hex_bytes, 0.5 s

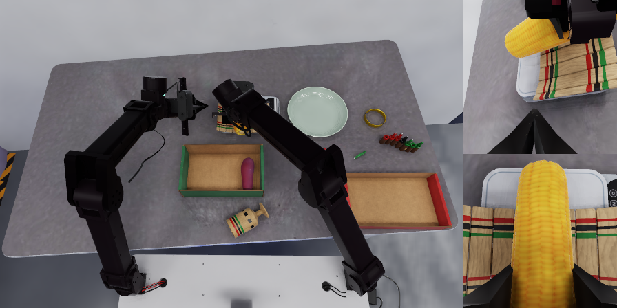R -10 795 488, 1 87 49, 100 1 -3, 41. L -129 763 509, 71 57 41, -2 59 -80, 0. Camera 878, -5 91 41, 100 5 0

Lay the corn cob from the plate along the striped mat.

7AB8038A5800800800995800800800800800800FFF
